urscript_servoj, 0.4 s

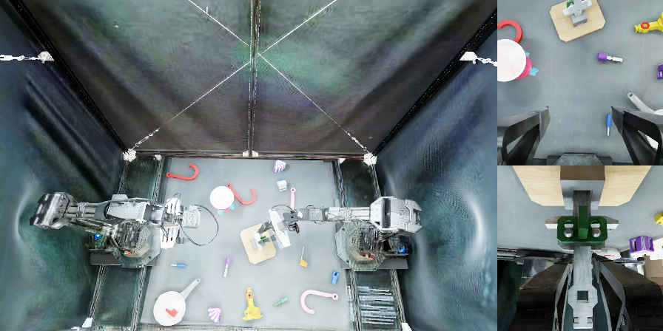R joints -13 -1 40 66 24 91, 7 -38 113, -24 65 -72, -93 -36 -1, 18. L joints -4 -34 19 3 80 -5, -4 212 299, 1 -39 -92, -100 -1 -1, 61. Camera -219 16 1240, 44 -1 -90, 1 -100 1
servoj([-0.2298, -0.0102, 0.6944, 1.1490, 0.4262, 1.5808]) # right
rq_move(182) # right
servoj([-0.0741, -0.5864, 0.3397, 0.0493, 1.3893, -0.0894]) # left
rq_move(0) # left

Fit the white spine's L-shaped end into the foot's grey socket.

servoj([-0.2505, -0.0259, 0.7333, 1.2153, 0.4300, 1.4943]) # right
rq_move(255) # right
